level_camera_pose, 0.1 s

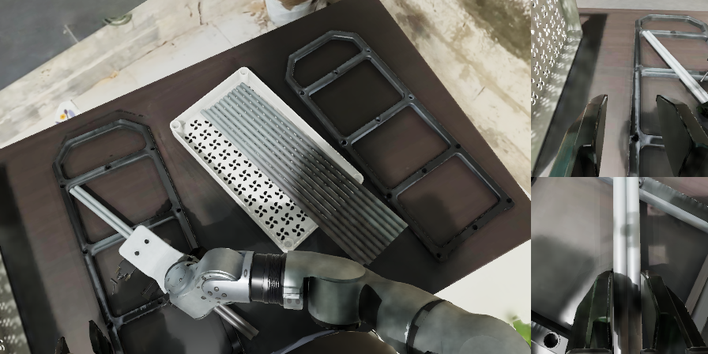R -165 716 117, -46 82 35, 61 0 80, 17. L -243 611 3, -45 39 80, 87 0 49, 36. Camera 729, 0 94 34, 100 0 0
R459679279454582535561500580017 L439653251455539580587500549036

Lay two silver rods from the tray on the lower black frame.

R458679278453581535559499580030 L439653251455538580587500549036
